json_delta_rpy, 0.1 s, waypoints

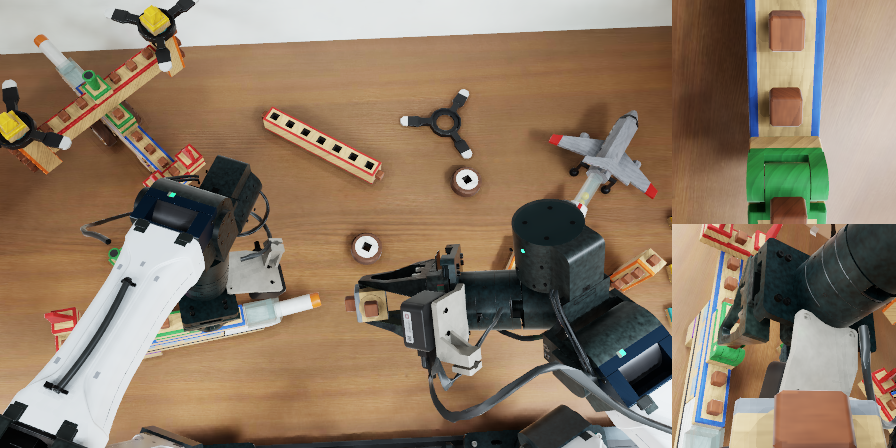R 162 -15 331, 9 95 -31, 85 9 52, 31. L 207 195 171, -7 20 -98, -97 -22 2, 57. Camera 30 27 893, 36 -1 -93, -5 -100 -1

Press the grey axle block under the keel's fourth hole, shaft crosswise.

{"right": {"position": {"x": -0.9, "y": -0.1, "z": 0.3}, "rotation": {"roll": -0.2, "pitch": -0.3, "yaw": -0.2}, "grip": 0.00}, "left": {"position": {"x": -4.1, "y": 15.6, "z": -14.5}, "rotation": {"roll": -0.2, "pitch": -0.1, "yaw": 0.0}}}
